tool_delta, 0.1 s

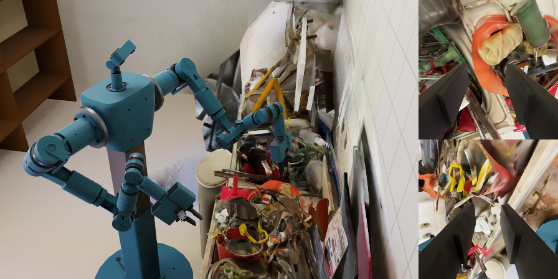R -49 1117 1116, 70 71 3, -69 69 -22, 25. L 341 1203 1532, 17 98 -11, -52 -1 -85, 37. Base. Head 21 48. Camera 1366, 0 56 83, 100 0 0

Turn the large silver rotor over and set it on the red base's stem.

R469452520515498502501 L522501508500504499499 B500500500 E499500
